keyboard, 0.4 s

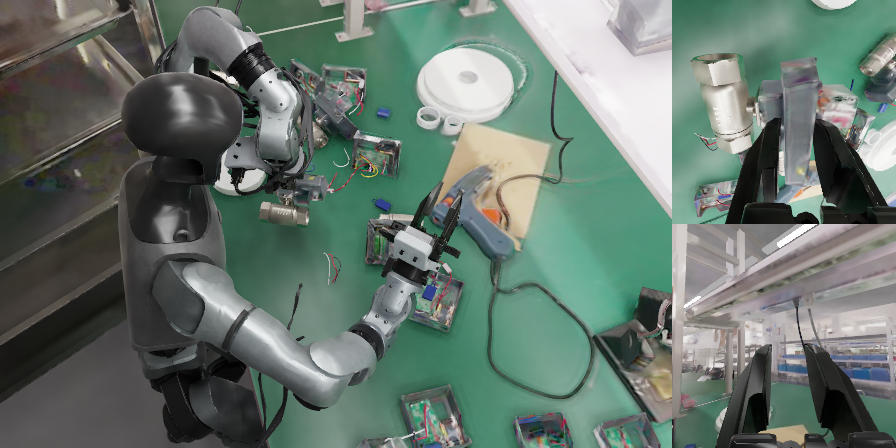R 155 708 555, 43 -59 68, 86 4 -51, 23. L -78 818 673, 5 93 36, 18 -36 92, 22. Camera 972, 0 82 58, 100 0 0

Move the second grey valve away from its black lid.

L> a4 f16 s11 q1 x22
